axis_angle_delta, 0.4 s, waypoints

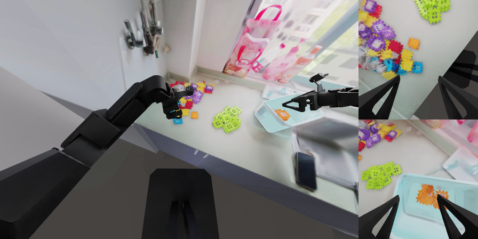R 545 -526 152, 50 33 -80, 45 -89 -9, 80. L 503 29 137, 14 -39 -91, -98 -21 -6, 81. Base. Camera 218 23 531, 51 0 -86, 1 -100 1

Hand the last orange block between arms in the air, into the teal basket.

right position: -1.4 9.1 2.6; rotation: 0.51 -0.62 0.59 27.8; gripper: 8.2
left position: 4.1 -8.6 -2.7; rotation: 0.78 0.12 -0.61 24.5; gripper: 8.3
base: 0.0 0.0 0.0
